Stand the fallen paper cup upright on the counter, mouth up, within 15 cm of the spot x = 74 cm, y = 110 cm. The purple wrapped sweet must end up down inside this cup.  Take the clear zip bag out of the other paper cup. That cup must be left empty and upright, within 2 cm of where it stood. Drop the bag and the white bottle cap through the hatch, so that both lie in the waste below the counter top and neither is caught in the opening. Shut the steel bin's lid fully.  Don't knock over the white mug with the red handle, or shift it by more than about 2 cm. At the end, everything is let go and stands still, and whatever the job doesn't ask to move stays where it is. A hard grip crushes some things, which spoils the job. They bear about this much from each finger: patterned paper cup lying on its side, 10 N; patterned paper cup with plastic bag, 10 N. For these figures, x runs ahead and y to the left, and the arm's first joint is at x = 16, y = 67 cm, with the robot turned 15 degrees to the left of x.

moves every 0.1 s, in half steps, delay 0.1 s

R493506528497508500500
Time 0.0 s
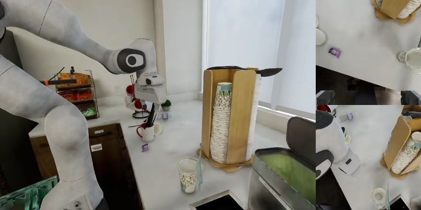C516 R491555419502600499561498420078e397471351

R487510552496516501500
R483514573494518499500
R488512570496518501500
R488512564496518501500
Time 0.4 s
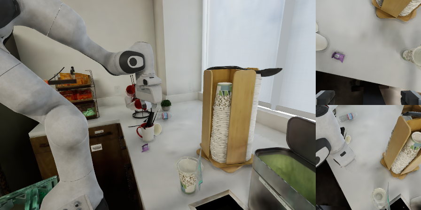C516 R488557429502600496552496414078e401468356

R485512566496518501500
R486512568494518499500
R485512566494520499500
R486514568496520501500
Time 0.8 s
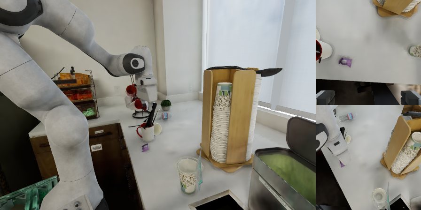C516 R485560442501600493539493408078e408466364

R486514568496518501500
R488514567496518501500
R488514564494520499500
R490516563494520499500
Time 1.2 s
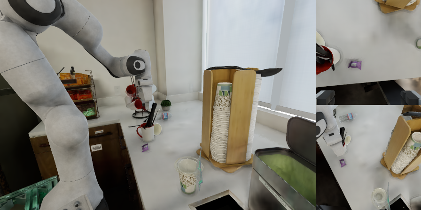C516 R482563456500599490526490404078e416464373

R490516566493518500500
R490516566493518500500
R490516566493520500500
R491518564494520499500
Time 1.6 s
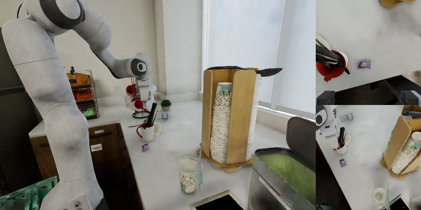C516 R479566469498599486512486402078e426465382

R491520564494520499500
R491522564494520499500
R491522564493520500500
R493524563493522500500
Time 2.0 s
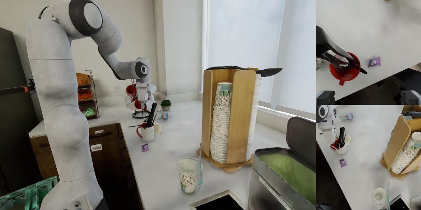C516 R477571482496598483497483402078e436467392

R494526565493522500500
R496530564492522499500
R497532562492522499500
R505534559492524499500
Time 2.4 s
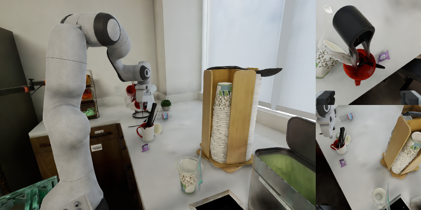C516 R475577495492597479480478404078e446474403

R508536557494524499500
R511538554493524500500
R513540553492526499500
R519542551492528499500
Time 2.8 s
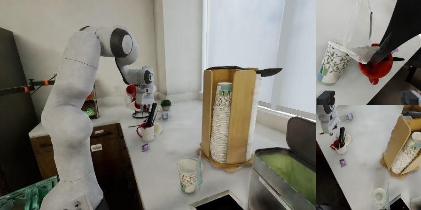C516 R476584506488596476463473411078e453483414

R520544553492528499500
R522544549493526500500
R523542547493526500500
R515524529496516501500
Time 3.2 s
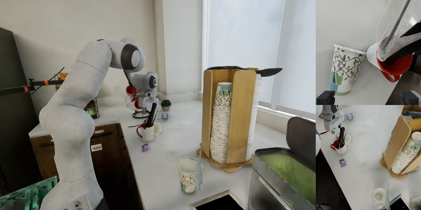C516 R480594516484595474446469422078e458494424

R513522523496514501500e488532534
R511520522494516499500e483530533
R515528526494516499500
R510524520496510501500
